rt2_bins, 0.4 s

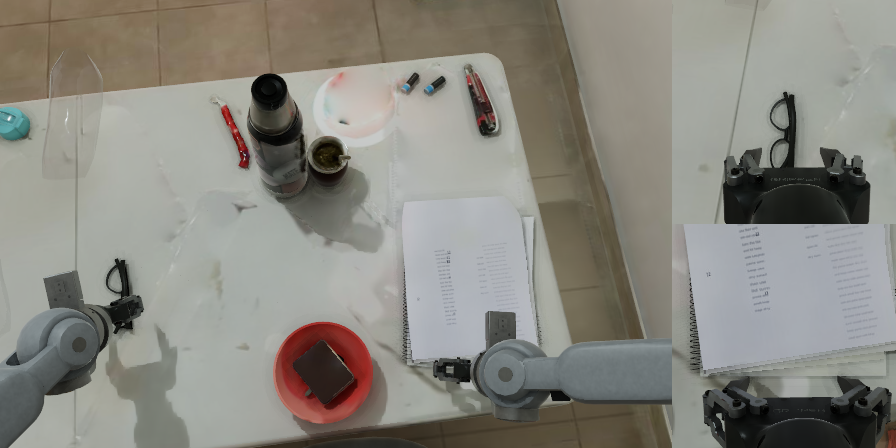R 260 -215 4, 14 -2 -99, -15 -99 -1, 102. L 422 389 71, 40 5 -92, 13 -99 1, 72. Camera 142 34 1182, 33 -3 -94, -9 -100 0

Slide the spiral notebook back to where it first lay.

0 118 132 129 130 134 131 4 128 128 128 128 128 128 74
